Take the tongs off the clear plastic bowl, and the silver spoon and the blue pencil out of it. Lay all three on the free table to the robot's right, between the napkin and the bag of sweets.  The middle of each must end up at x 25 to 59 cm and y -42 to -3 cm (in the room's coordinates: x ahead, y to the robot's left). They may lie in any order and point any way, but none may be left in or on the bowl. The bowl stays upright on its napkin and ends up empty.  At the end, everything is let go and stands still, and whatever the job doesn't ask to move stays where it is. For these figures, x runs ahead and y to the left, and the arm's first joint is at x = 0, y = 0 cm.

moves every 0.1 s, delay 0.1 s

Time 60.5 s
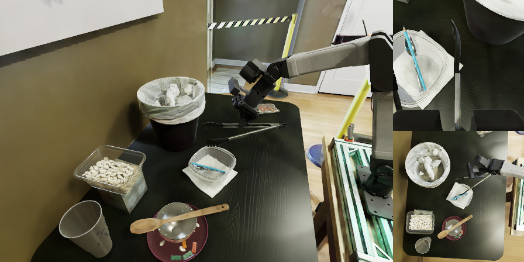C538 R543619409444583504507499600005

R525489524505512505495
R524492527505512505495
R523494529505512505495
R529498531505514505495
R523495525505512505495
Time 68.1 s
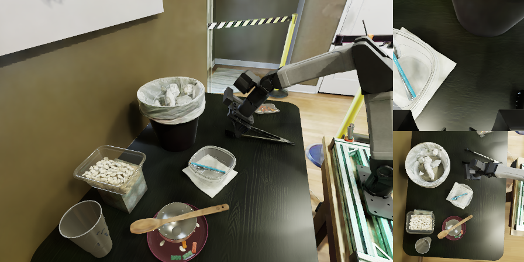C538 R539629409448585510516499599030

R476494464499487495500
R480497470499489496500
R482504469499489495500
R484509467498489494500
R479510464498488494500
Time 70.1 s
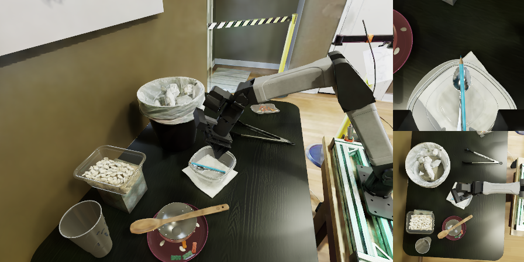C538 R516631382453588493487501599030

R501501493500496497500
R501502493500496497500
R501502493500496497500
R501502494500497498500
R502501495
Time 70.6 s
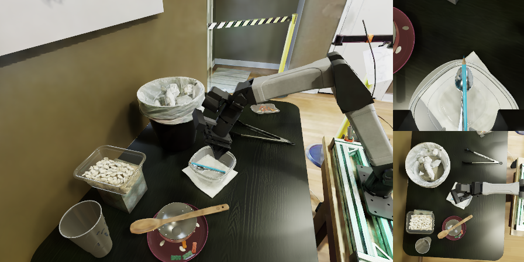C538 R516631381454589492485501599030

R501500498
hold
hold
hold
hold
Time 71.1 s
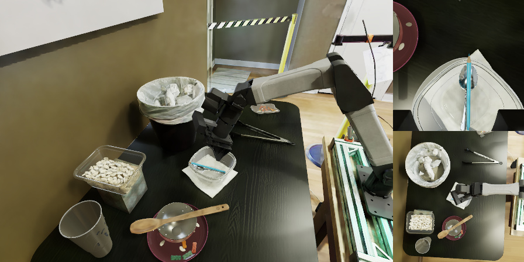C538 R517631380456589491484501599030

R492504503501500503500
R486509505501500505500
R475516508503500508500
R468520511504499511500
R469515510504499511500
R475513509503499510500
R480511507502500508500
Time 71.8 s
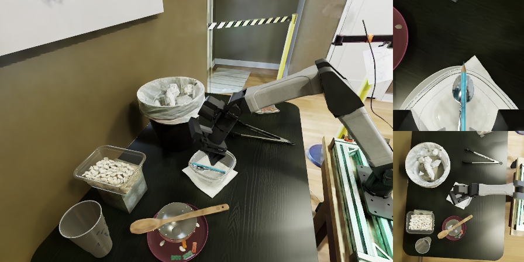C538 R512639381452588492483499599030

R483512505502500506500
R488510504501500504500
R492510502
R493507502500500503500
R493505502
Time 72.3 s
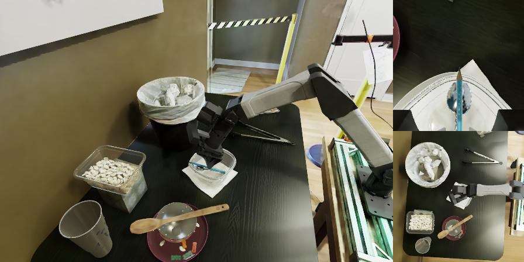C538 R509644382451587493483498599030

R496508501500500502500
R497508501
R498509501500500500500
R498510500
R498508500
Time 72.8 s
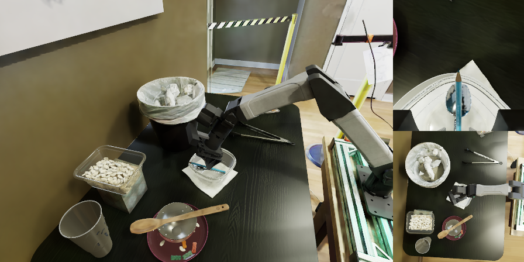C538 R509646382451587493483498599030

R497505501
R496502501
R496502501
R496502501
R496502501
R497503501
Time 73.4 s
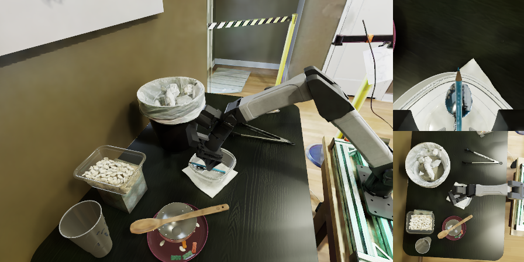C538 R509647383451587493483498599030

R499503500
R502504499
R503505499
R504504499
R502502499
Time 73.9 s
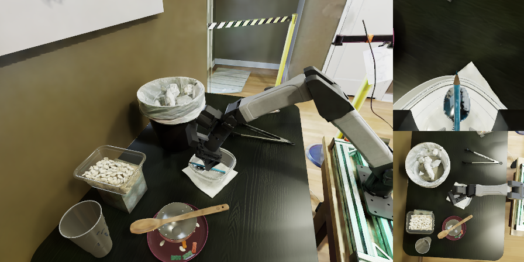C538 R508647383449586493483497598030

hold
hold
hold
R501500500499500499470
R501500500499500499470
R501499499499500499484
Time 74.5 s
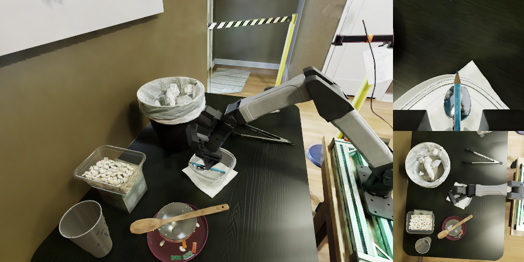C538 R508648383450586493483498598010

R501499500499500499495
R501499500499500499495
R501499500499500499495
R500493500500500500495
R500488500500500501495
R500474500500500503495
R501461499501500504495
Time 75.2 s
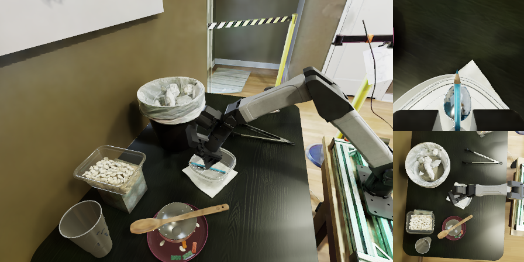C538 R508648383450586493483498599005

R505445498501500505495
R508428497502500506495
R508418497502500508495
R509417497503500509495
R508432497502500508495
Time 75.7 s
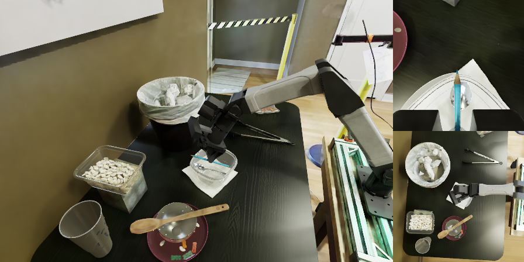C538 R511636382450586493483498598005

R507447497501500506495
R505464498501500504495
R503472499501500504495
R500472500501500505495
R498471501502500506495
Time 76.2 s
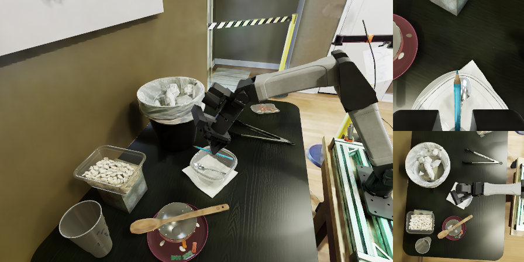C538 R514627381450586493483498598005

R497471501502500507495
R496471501502500507495
R496472501502500507495
R497479501501500505495
R498489501
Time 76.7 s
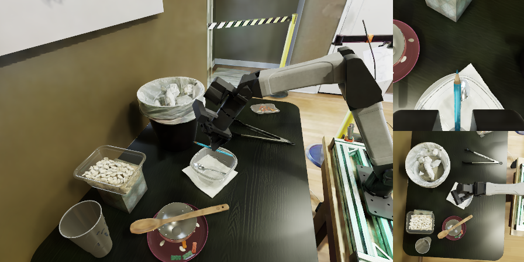C538 R514621381446584494483496598005

hold
R499503500
R499504500
R499504500
R499503500
R499503501
R500504501
R501506500
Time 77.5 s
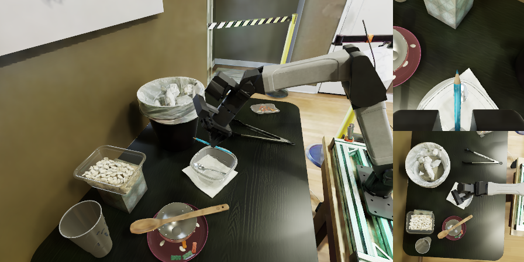C538 R513618381444583495483495598005

R501507500
R501506500
R507507505499502497495
R512508510499504495495
R522510519499508492495
R532511528498512489495
R534511530499513488495
R537512532499515487495
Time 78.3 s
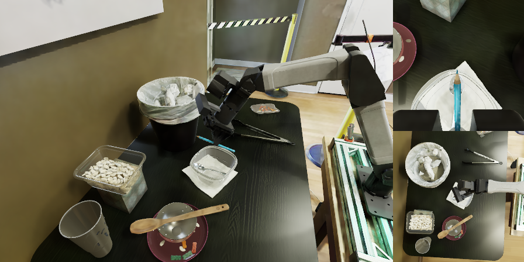C538 R517619385447585496487497599005

R538513531499515486495
R539513532499515486495
R540516534500516486495
R539520535500516485495
R539524533500516485495
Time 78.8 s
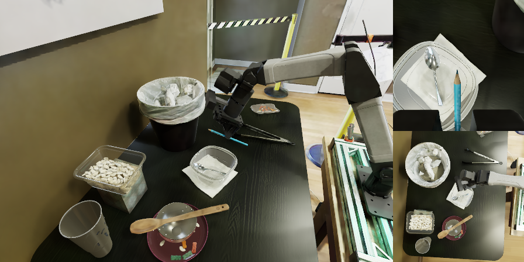C538 R528621396457590500502501600005

R530521523500512487495
R530523523500511488495
R531525524500512488495
R534529528500513487495
R531526524500512488495
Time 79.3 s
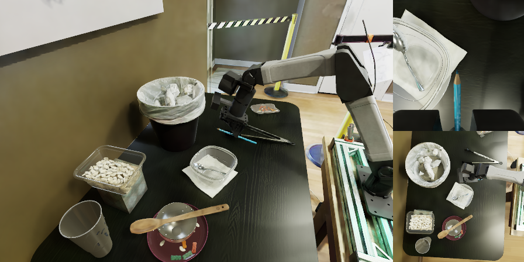C538 R539628406469595504517501599005

R531528523500511488495
R530529522500511488495
R532533524500512488495
R529528521501511489495
R530529521501511489495
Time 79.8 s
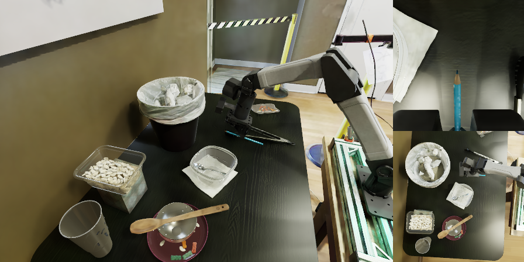C538 R548638415481598505529501596005

R529530520500510489495
R529534519500510488495
R525530516500508489495
R520525510500506491495
R514519506500504493495
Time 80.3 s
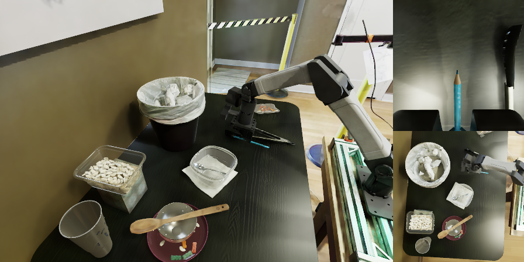C538 R557649421492600504538500592005

R511518504500503493495
R511519503500503493495
R512518503500503493495
R512514502500503494495
R511512503500503495495
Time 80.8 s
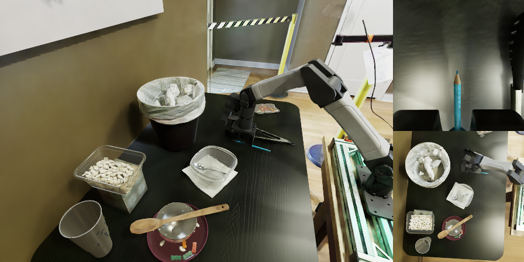C538 R559655420496600501539500592005

R511512503500503495495
R511513502500503495495
R510512502500503495495
R509510502500502495495
R509508503501502495495
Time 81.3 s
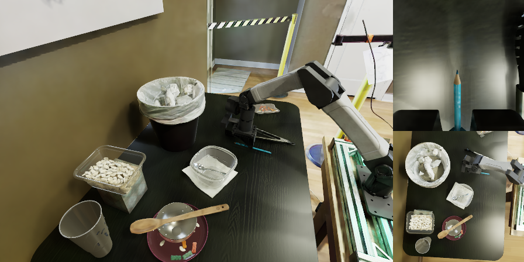C538 R560657420498600500540501592005

R508507503501502496495
R508505503501502496495
R508505503501502496495
R508505503501502496495
R508505503501502496495
R507504503501502497495
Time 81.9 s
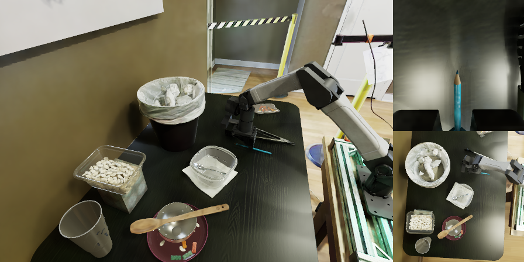C538 R561658420500600499540501592005

R506503502501502498495
R503501502
hold
hold
hold
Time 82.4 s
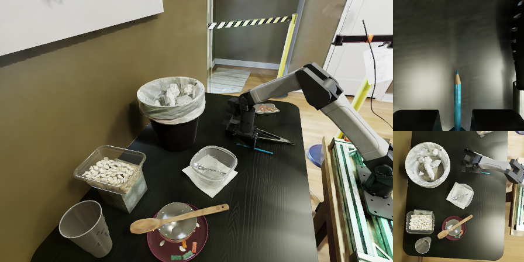C538 R562659421502600500542499591005

R499500499500499500520
R500500499500499500520
R499500499500499500518
hold
hold
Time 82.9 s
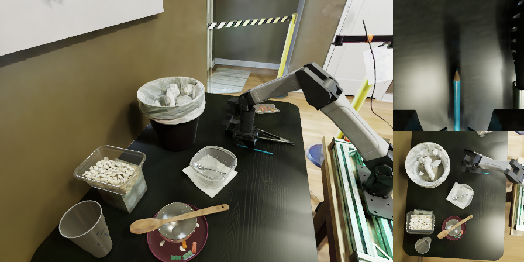C538 R562659421502600500542499591025

hold
hold
R501493499
R501486499
R502468497501500502500
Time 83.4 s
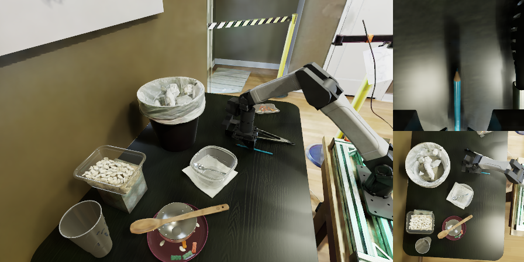C538 R562659421502600500542499591025

R501451495502499503500
R490436487503496507500
R477426480505493511500
R467436473504490514500
R463451465502488513500
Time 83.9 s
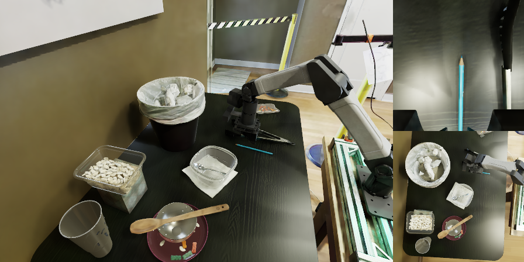C538 R562648419500600502541498591025

R465465462499488512500
R466472463498488512505
R466471465499488513505
R462466468500488515500
R458465468501488517500
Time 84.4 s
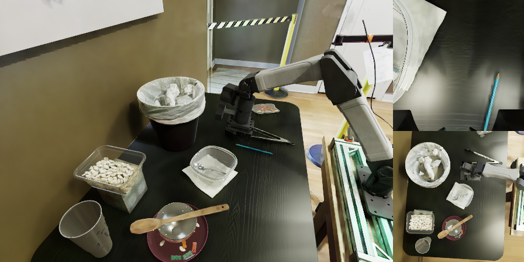C538 R549637406489599503526500596030

R455468468502487518500
R454470469502487519500
R453477468502487519500
R454483467501487519500
R456487467501487518500
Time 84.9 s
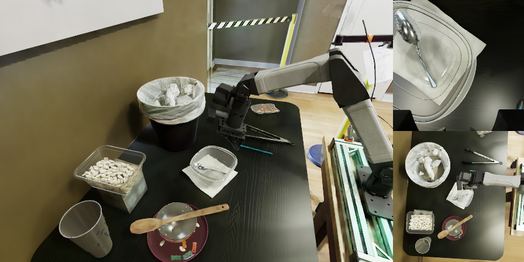C538 R536633395476597502513501599030

R466486476501490515500
R468487480501492515500
R471488484501493514500
R473490483500493513500
R474490482500493512500
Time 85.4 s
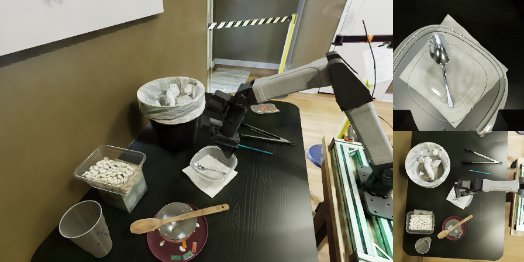C538 R527636387467594501504501600030

R476490483500493511500
R480491485500494510500
R483492487499494509500
R484492487499495508500
R484492487499494508500
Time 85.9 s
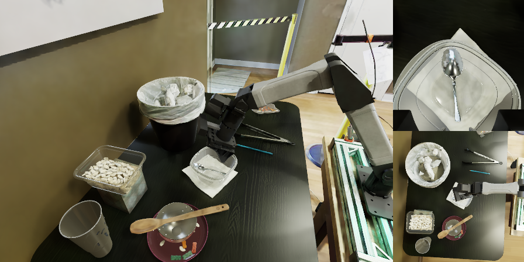C538 R522637383461592500500500600030

R484493486499494507500
R486494486499494507500
R488495488499495506500
R491495490499496505500
R492494491499496504500
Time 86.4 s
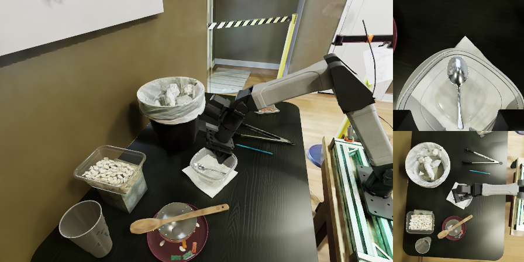C538 R520637382458591500498499600030

R493494491498496504500
R493494491498496504500
R493494491498496504500
R494494492499496504500
R496494494499497503500
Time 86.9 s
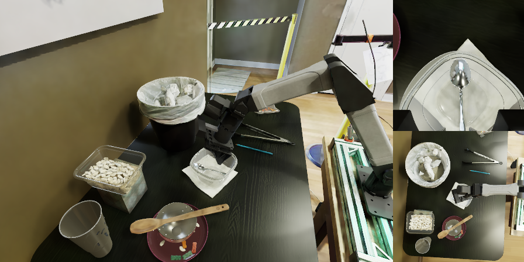C538 R519637381457590498496500600030

R498494497
R498493501
R498493502
R499493502
R499494502
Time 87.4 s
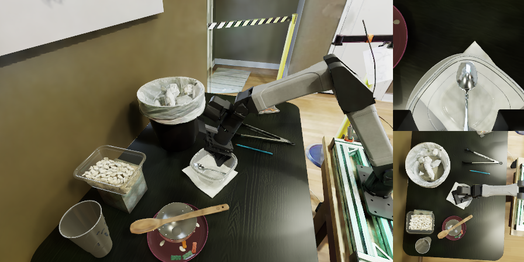C538 R518637379456590496493501600030

R499494502
R499495502
R500497502
hold
hold
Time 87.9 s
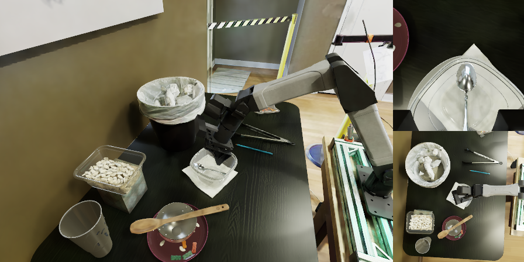C538 R518636379455589496493501600030

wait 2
R494505504501501502500
R489510505502501504500
R480518508503501507500
R477525510503501508500
R480528509503501506500
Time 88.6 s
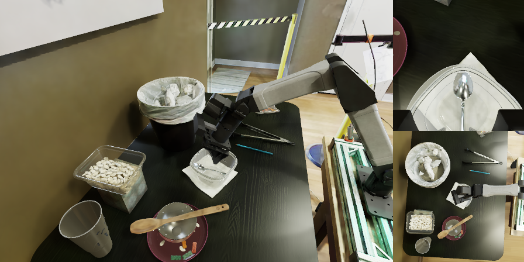C538 R514635380449586498493498600030

R487537506
R496545503500501497500
R503549502498501493500
R506544501498501493500
R507540500498501493500
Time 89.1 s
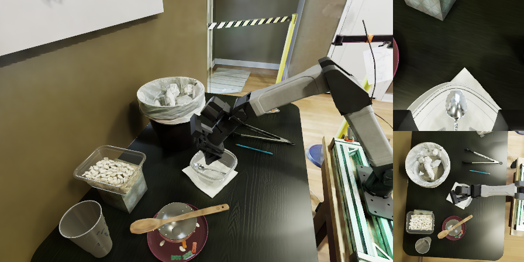C538 R508639382443582500494496600030

R507535499498501493500
R507536499498501493500
R509539498498501492500
R508537498498501492500
R508535499498501492500
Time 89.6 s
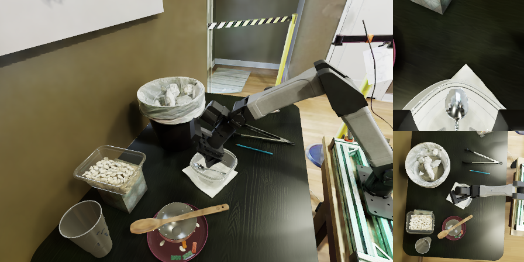C538 R508642382444583500494496600030

R509535499498501493500
R508533499498501493500
R508531499498501493500
R508531499498501493500
R508530499499501493500
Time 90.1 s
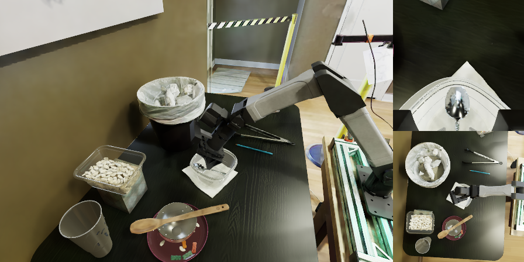C538 R509644382445584499493497600030

R507529499499501494500
R507528499499501494500
R507525500499501494500
R505516500499501496500
R502505501
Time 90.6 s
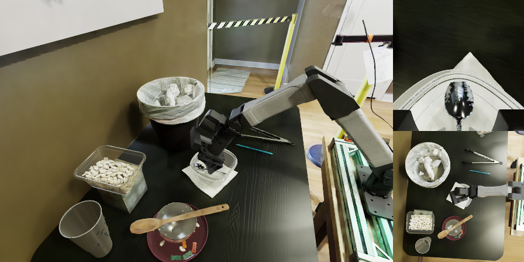C538 R511651381449586498493499600030

R500497501
R499496501
R499496501
R499496500
R499497500
R499497500
R499497501
R499497501
R499497501
R500497500
hold
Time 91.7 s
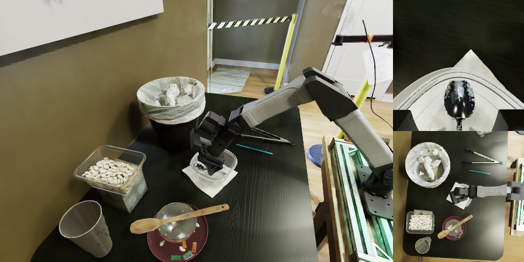C538 R511652381450586498493499600030

hold
hold
hold
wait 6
R500499500500500500470
R500499500500500500470
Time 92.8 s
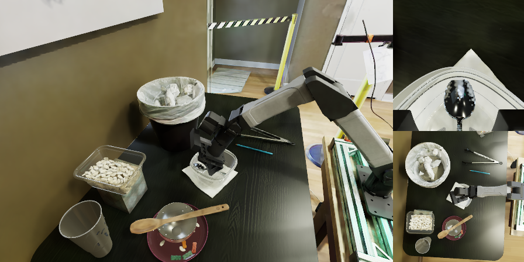C538 R511652381450587498494499600023

R500499500500500500484
hold
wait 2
R499490500501500502497
R498482500501500503497
R500464500502500504497
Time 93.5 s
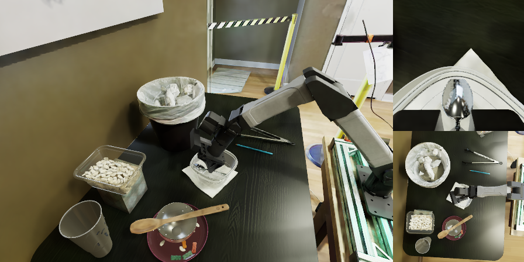C538 R511652381450587498494499600003

R502448500502500506497
R508437498502500506497
R513434496502500505497
R516451495
R517471494
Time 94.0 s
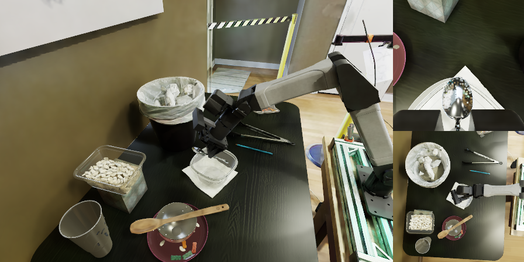C538 R511629381442581500494495600003

R514494496499500496497
R511504497498500495497
R506504499499500497497
R503503499
R501502499
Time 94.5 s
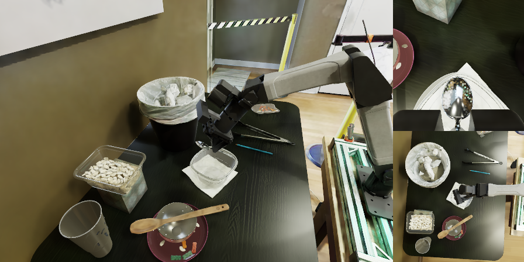C538 R514624380444583500494496600003

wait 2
R505501505500502498497
R510501510499504496497
R520501521499509493497
R527499531498513491497
R526496532499513492497
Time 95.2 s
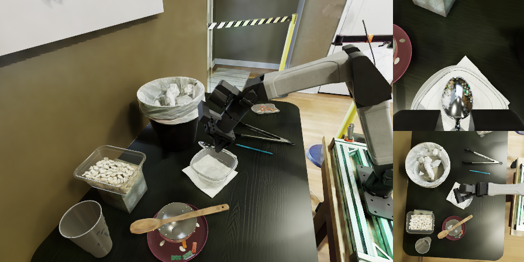C538 R518625382448585501497498600003

R527496533499514492497
R528498532499514490497
R528499530498514490497
R529506532498514490497
R531517532497515488497
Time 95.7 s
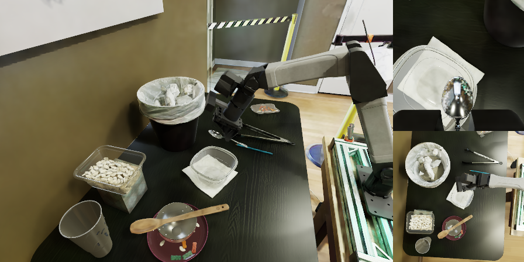C538 R528622395457590508515498599003

R534526530497515486497
R529537527497513487497
R525546524497511488497
R523553521496510489497
R519548514496508491497
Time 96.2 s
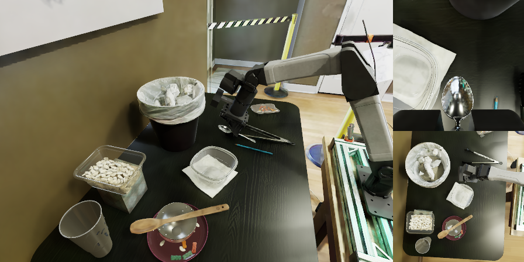C538 R538628407469594513531497595003

R517551512497507491497
R515553513498507492497
R513555514498506493497
R511549511498505494497
R511545507498504494497
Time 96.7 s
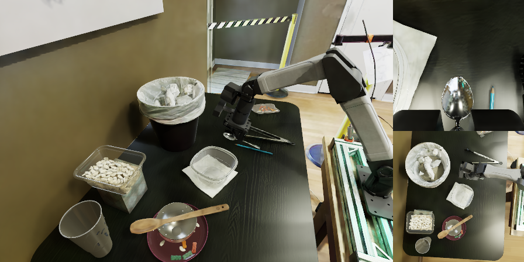C538 R545641411479597511539497592003

R508540503498503495497
R507539501497502495497
R507538500497502495497
R508536500497502495497
R507531501498501496497
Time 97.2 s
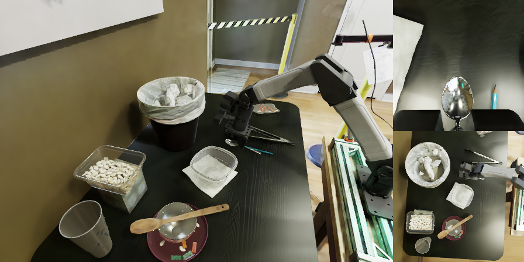C538 R547649411485598509540498591003

R507529501498501497497
R507529501498501496497
R508530500498501496497
R508530499498501496497
R506527500498501497497
